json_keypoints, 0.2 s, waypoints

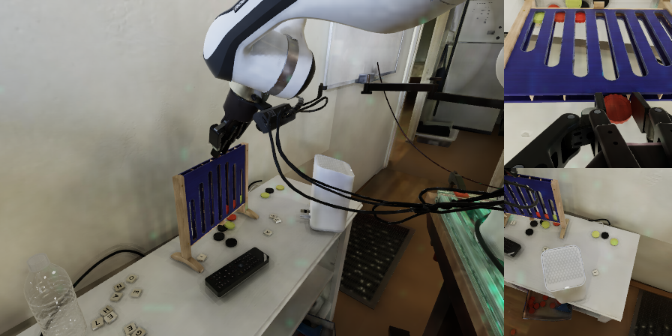R 633 -7 267, 48 -8 -87, 18 98 2, 31. Camera 336 571 515, 31 -85 -42, -94 -35 0
{"arm": {"points": [575.0, 2.4, 372.1, 627.9, -31.5, 266.8, 637.2, 18.3, 267.7]}}

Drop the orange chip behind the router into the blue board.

{"arm": {"points": [579.1, 1.5, 366.4, 635.0, -18.9, 261.7, 638.7, 0.8, 261.8]}}
